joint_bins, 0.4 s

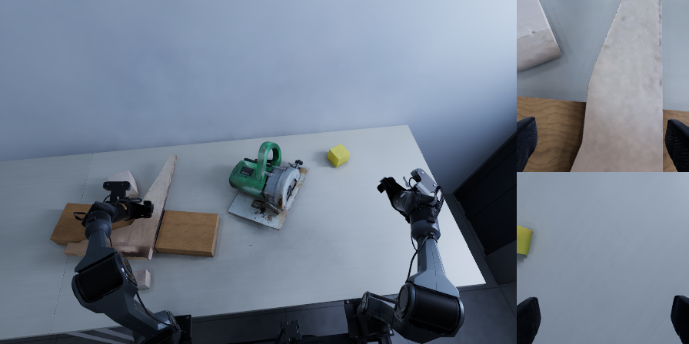R joints -21 73 -52 2 40 33, 298 -424 197, 52 -19 -83, -75 -57 -34, 98. L joints 26 99 -60 -35 34 58, 386 411 129, 54 -9 -84, -11 -99 4, 99. Camera -125 32 1053, 55 -4 -83, -9 -100 -2

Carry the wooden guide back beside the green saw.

128 128 128 128 128 128 255 130 118 142 115 128 149 254
